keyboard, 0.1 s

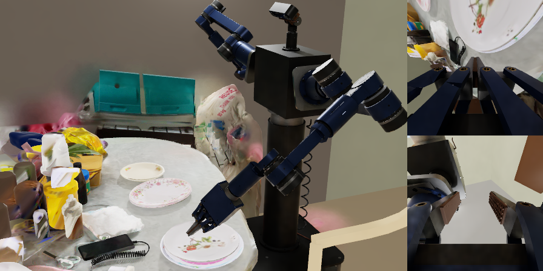R 346 477 2291, 45 -32 -83, 84 -15 52, 50. L -31 699 1141, -56 78 28, 56 61 -56, 0. Camera 851, 0 34 94, 100 0 0

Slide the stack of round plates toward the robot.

R> a2 f5 s1 j1 x1 L> f4 s2 q1 l1
